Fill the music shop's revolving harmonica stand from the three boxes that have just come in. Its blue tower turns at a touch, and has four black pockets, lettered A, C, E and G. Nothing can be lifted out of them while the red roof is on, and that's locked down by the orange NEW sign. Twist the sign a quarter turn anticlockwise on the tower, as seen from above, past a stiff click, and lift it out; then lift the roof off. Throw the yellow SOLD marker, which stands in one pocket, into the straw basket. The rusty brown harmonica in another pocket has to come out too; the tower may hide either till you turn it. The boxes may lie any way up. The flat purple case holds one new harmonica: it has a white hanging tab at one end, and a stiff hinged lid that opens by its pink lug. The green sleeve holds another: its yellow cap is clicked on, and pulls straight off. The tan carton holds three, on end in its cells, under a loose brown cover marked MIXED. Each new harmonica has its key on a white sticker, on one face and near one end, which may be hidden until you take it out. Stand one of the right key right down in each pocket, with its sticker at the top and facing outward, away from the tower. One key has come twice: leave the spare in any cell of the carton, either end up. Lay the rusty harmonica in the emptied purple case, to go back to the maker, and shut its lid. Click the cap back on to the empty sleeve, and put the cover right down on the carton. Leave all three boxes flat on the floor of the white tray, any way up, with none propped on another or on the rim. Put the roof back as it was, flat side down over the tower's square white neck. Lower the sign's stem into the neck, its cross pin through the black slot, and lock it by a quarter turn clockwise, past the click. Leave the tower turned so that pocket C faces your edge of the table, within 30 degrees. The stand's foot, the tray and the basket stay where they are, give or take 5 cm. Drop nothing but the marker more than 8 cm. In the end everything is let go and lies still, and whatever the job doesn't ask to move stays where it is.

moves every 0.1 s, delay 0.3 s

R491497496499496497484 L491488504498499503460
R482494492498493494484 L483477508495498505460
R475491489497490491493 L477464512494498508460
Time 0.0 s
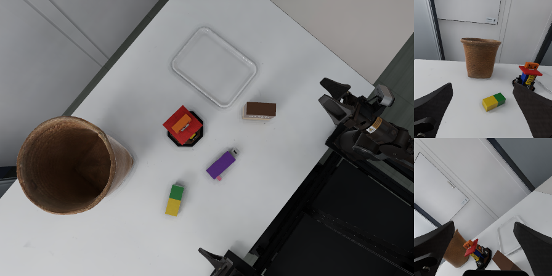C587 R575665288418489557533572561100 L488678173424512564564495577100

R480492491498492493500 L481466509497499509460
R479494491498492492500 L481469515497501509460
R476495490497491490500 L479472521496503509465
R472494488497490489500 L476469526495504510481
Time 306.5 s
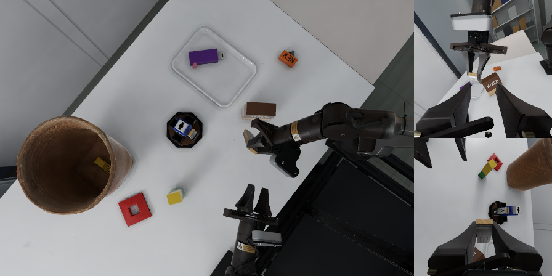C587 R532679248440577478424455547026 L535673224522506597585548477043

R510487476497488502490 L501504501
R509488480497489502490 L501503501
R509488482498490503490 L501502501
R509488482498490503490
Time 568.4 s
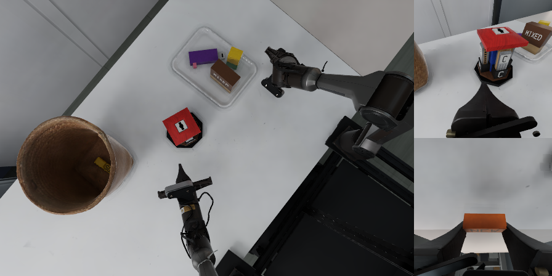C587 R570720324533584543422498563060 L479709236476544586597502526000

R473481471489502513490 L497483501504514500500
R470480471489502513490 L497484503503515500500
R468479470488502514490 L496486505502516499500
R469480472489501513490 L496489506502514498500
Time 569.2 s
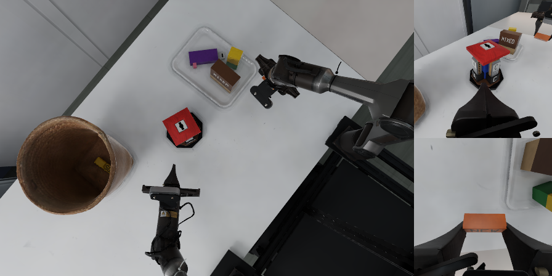C587 R554712306511598519429494570060 L476701237506540592600504492000

R463476472489501515490 L498499522501508497500
R463476473489501515490 L500501523501506497500
R462476473489501515490 L503501516501504497500
R460476472489501515490 L505501508500502497500
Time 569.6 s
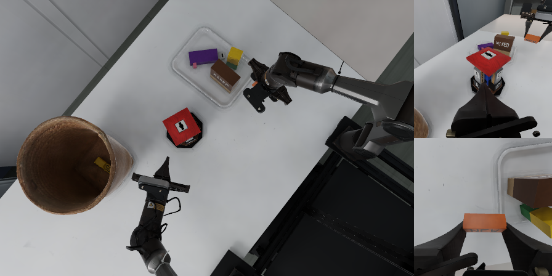C587 R544708298498600507433493574060 L471697243518538591597505478000

R461477473489501515490 L505501503
R460478473489501515490 L505500502
R458479474488501514490 L504500502
R457479474488501514490 L504500502
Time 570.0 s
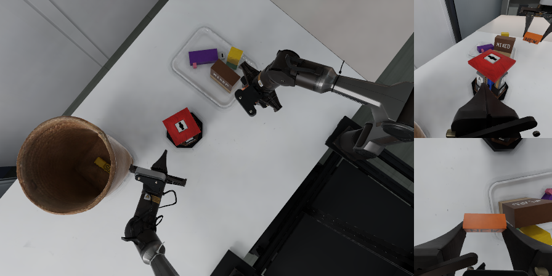C587 R533702291484599496437492577060 L470698247522538590597504475000

R456478475489501515490 L504500501
R455478475489501515490 L504500501
R453477476489501516490 L504500501
R465481483493501512490 L504500502
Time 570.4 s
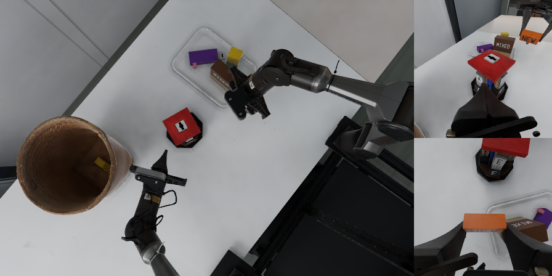C587 R522697284471595485441495580060 L470698247522538590597503475000

R465480484493501512490 L504500502
R461479483492501513490 L503500501
R455476480490502515490 L503500501
R464479484493501513490 L503500501
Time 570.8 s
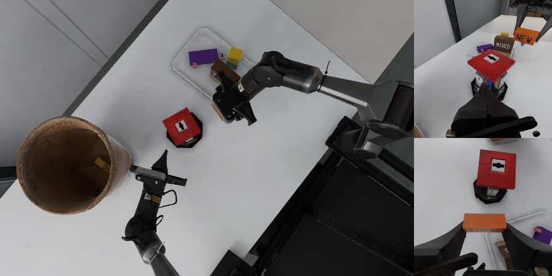C587 R511694278460589476443497582060 L470698247522538590597503475000

R464479484493501513490 L503500501
R463479485493501513490 L503500501
R462478485493501513490 L503500501
R466479486494501512490 L502500501
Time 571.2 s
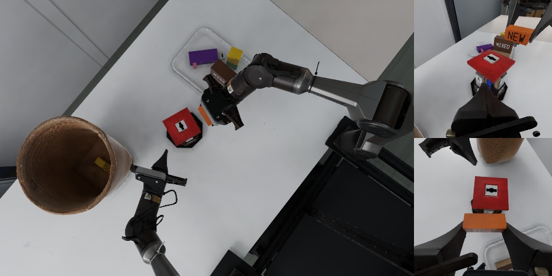C587 R500690274451582470446499584060 L470698248522538590597503475000

R473480488495500510490
R477485490496500509490
R480488492497500508490
R482490492498500507490
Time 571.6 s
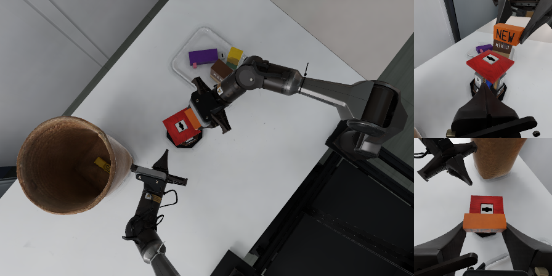C587 R491688271443575465448501586060 L471698248523538590597503475000

R483490493498499507490
R484490493498499507490
R485490493498499507490
R485490493498500507490
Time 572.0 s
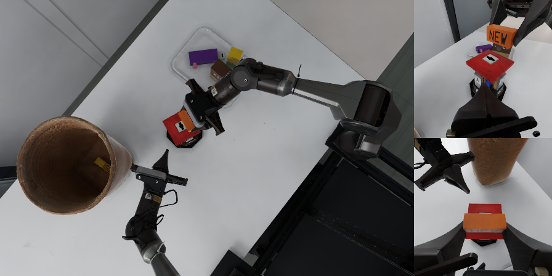C587 R486688269440571463449502586060 L471698248523537590597502475000

R486488493499500506490
R489487494499500506490
R492486495500499505490
R493487495500499505490
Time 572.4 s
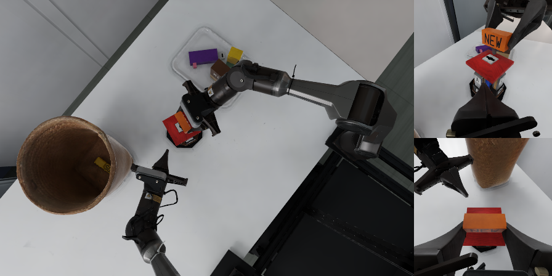C587 R483690268438569462450503586060 L471698248523537590597502474000

R493487495500499505490
R494487495500499505490
R494487496500499504490
R494488496500499504490
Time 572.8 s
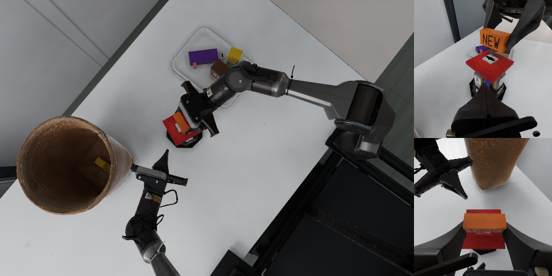C587 R483689268438568462450503586060 L471698248523537590597502474000

R494488495500499504490
R494488495500499504490
R494488496500499504490
R495488495500499504490
R495488495500499504490
R495488495500499504490
R495488496500499504490
R494487496500499504490
R495488496500500504490
R495489496500500503490
R496490496500499503490
